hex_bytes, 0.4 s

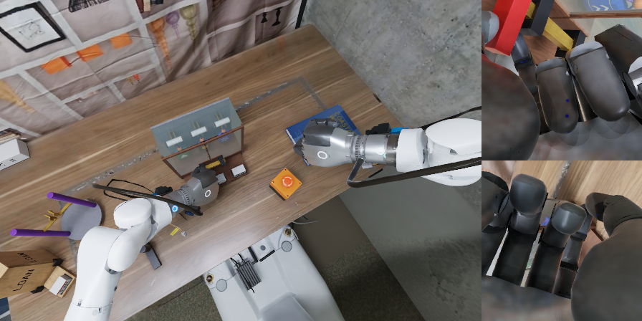R 180 523 245, 1 67 74, 100 0 -2, 0, tips -37 -155 231, -40 -161 231, -11 -127 172, 11 -127 167, 23 -134 139. L -126 696 180, -32 65 69, 91 0 42, 12, tips -66 153 217, -68 175 219, -32 148 128, -13 151 125, 2 166 111. Camera 776, 0 94 33, 100 0 0

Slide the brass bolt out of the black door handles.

800800800800800800FFF8008008008008008008008008008008008008008008007F758C803800800800FFF800800800800800800800800800800800800800800800
